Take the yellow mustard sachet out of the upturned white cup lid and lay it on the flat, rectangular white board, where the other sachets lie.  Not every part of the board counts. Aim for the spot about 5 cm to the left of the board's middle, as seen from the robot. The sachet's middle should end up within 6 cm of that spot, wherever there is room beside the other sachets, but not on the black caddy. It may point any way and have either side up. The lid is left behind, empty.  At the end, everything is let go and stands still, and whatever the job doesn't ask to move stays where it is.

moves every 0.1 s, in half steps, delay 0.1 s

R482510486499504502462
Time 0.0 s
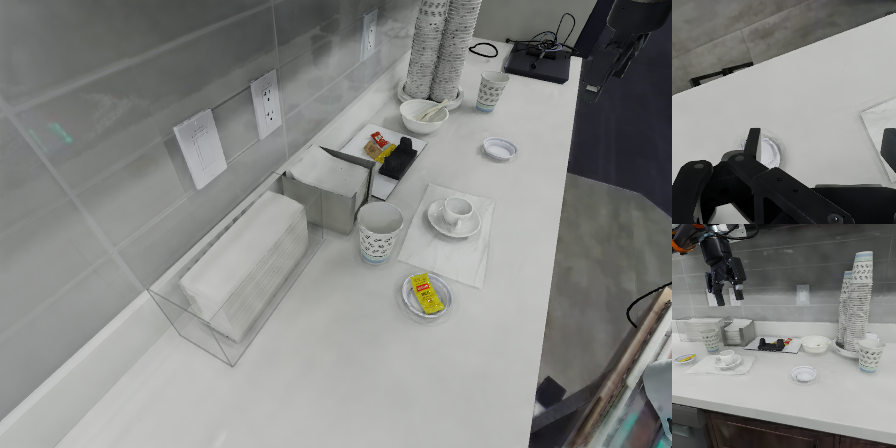C548 R622570398520597511426522437088e661492284

R466520469499506504462
R447532451498510507466
R434542440498510507475
R431544435499510506484
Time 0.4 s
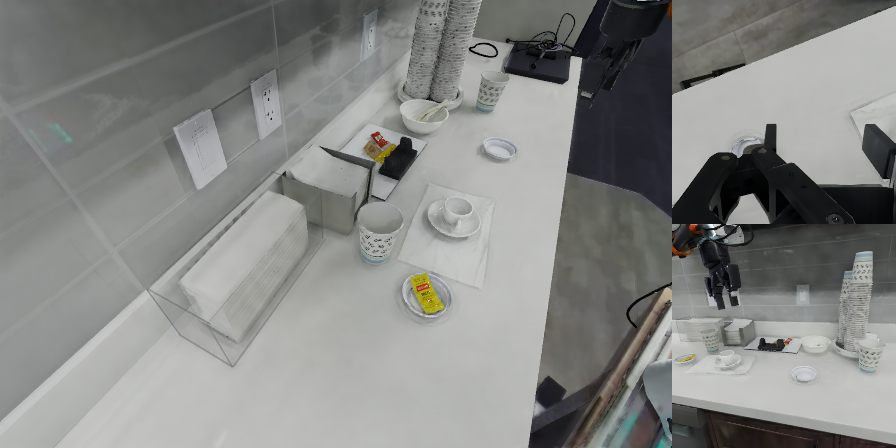C548 R616574394519598508424520438057e661492284

R451532452501508506493
R453530452501508506500
R450530448502508508500
R442536438502510508500
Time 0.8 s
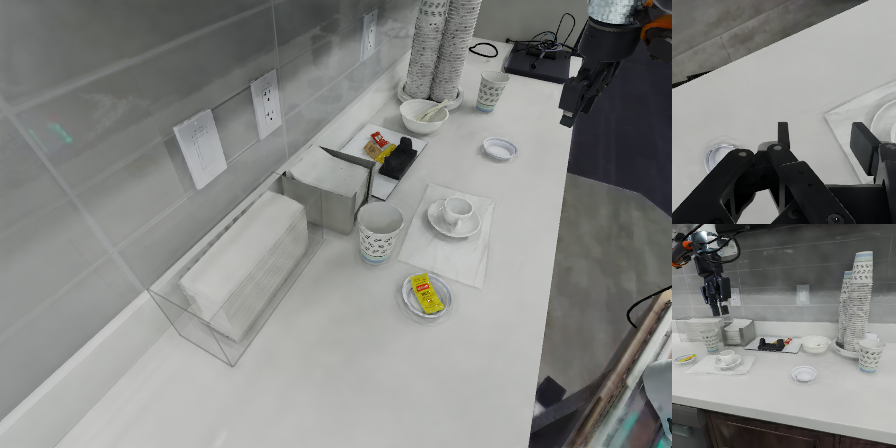C548 R607579387518598507422518441050e660492284

R455526449502508508500
R454528447502508508500
R454530445502508508500
R446534437502510508500
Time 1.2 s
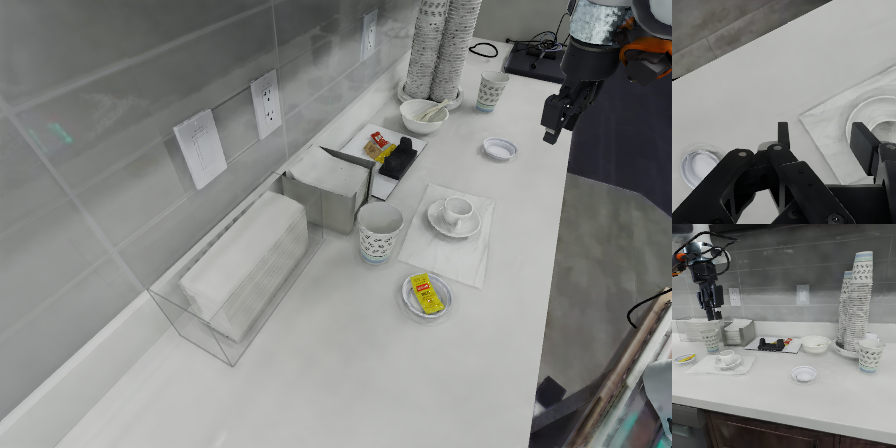C548 R599584381516599506420516443050e660492283

R459526450502508508500
R457528449502508508500
R452530448502508508500
R444536439500510508500
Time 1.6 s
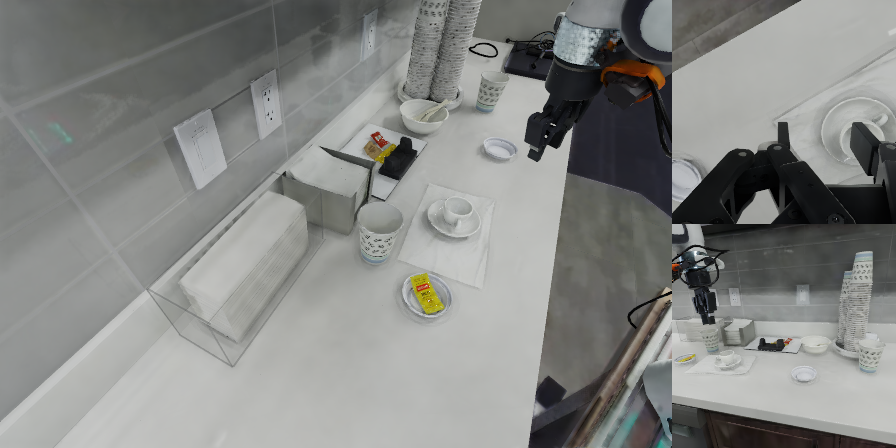C548 R592589374514599505418514445050e659492283

R457528451501508506500
R455532451501508506500
R451536450499508506500
R443544444499510506500
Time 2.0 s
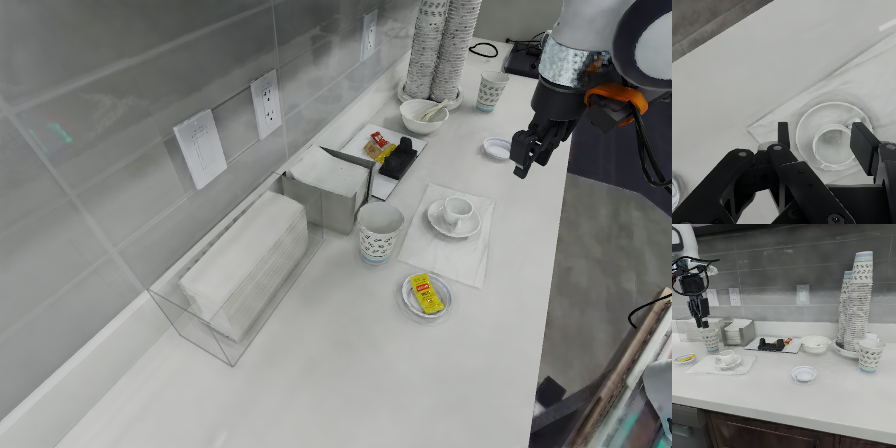C548 R585593366512599505416513448050e659492283

R457534457499508506500
R452538456499508506500
R450540455499510506500
R442546446498510507500
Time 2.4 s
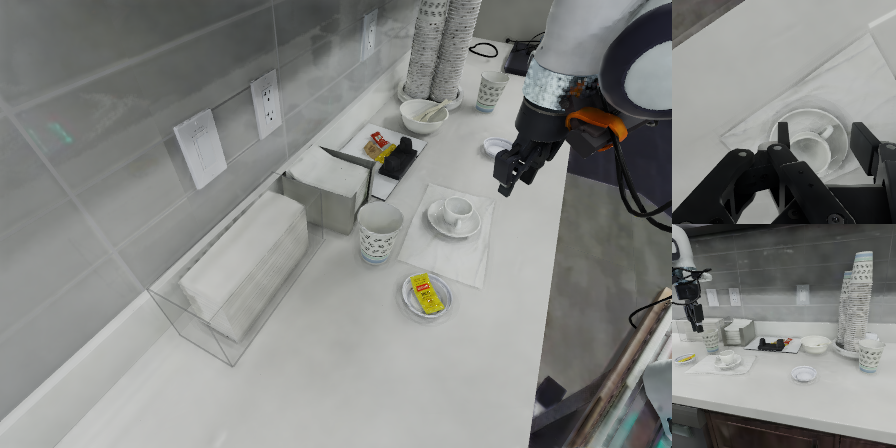C548 R577599360510599504414510450050e657492284

R455536458499508504500
R452540456499508504500
R450542455499510506500
R442548446498510507500
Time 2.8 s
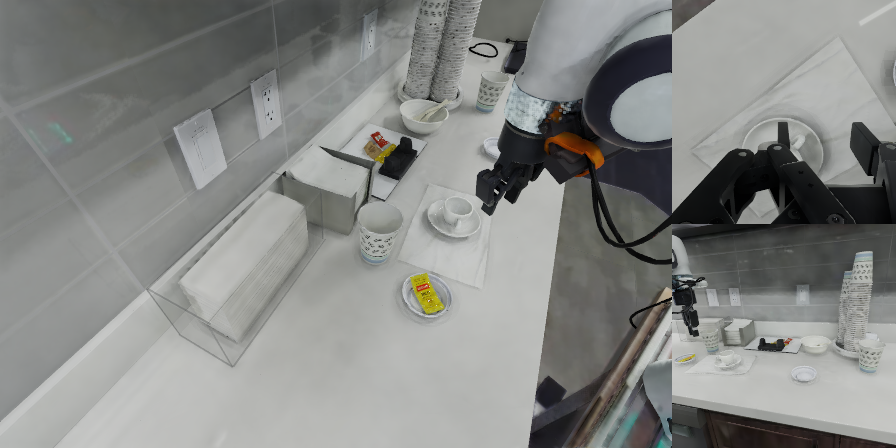C548 R570604353508600503412508453050e654492286

R457538457497508505500
R455542458497508505500
R450544457497510505500
R442552448498510507500
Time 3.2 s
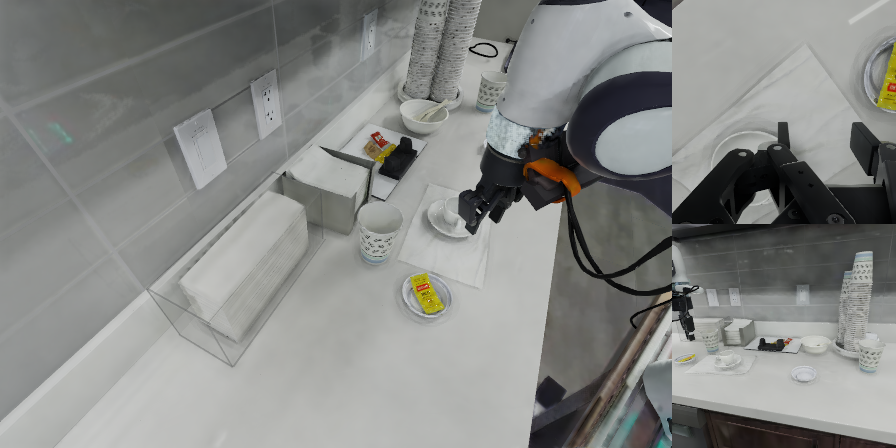C548 R562611346505600502411506455050e649492288

R455540458499508504500
R455546458499508504500
R453548458497510505500
R447556451498510507500
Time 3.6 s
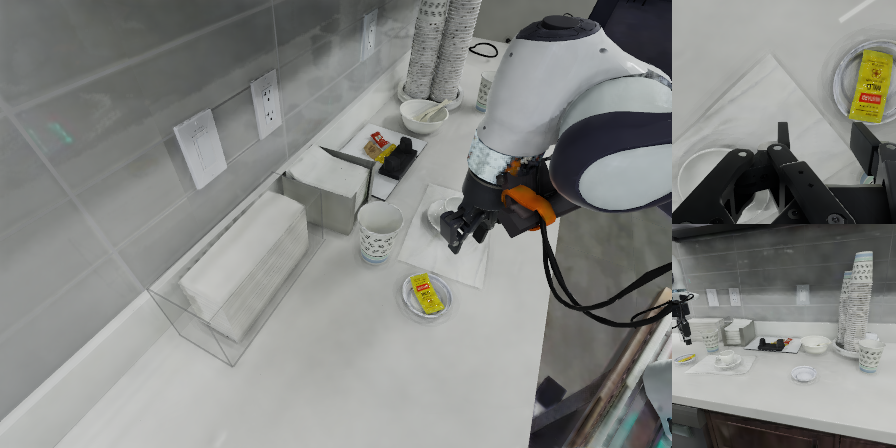C548 R555617340503600502409504458050e644492292

R460544460497508505500
R462546464497508505500
R466544471499508504500
R467544475499508504500
